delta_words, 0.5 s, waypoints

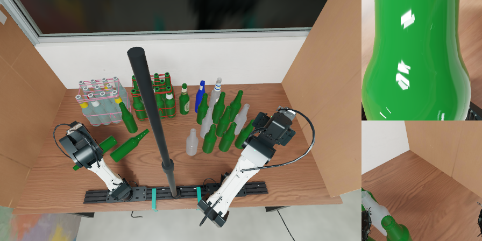R 371 603 384, 61 38 70, 75 0 -66, 91. L -496 978 422, 0 100 -1, -70 1 71, 63. Camera 1008, -1 84 55, 100 1 0

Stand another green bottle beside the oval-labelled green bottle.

R left 1 away 1 tipaway 0 close 1 L right 9 up 64 away 4 tipaway 2 cw 3 tipleft 2 close 41
